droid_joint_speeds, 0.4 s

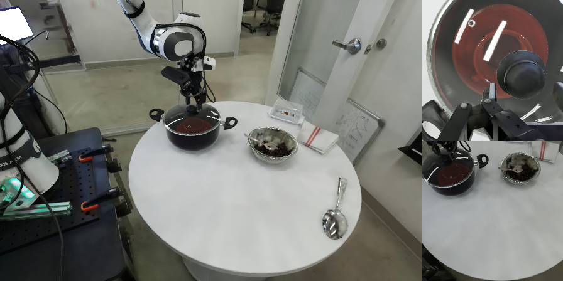R joints 17 31 0 -118 -2 150 2, 565 177 160, 1 0 -100, -29 96 0, 66. Camera 259 -576 649, 36 68 -64, 90 -44 3

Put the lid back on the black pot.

[0.00, -0.34, 0.00, 0.00, 0.01, -0.34, -0.01, 0.25]
